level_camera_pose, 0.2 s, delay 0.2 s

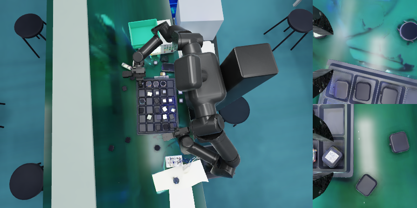R -120 1435 549, 0 100 0, -4 0 100, 60. L 174 1411 104, 0 100 -1, -26 1 97, 66. Camera 1483, 1 97 24, 100 -1 0
R470859387500600500496500600060 L543853276500600499474501597066

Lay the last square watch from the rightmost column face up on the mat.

R471864387500600500496500600055
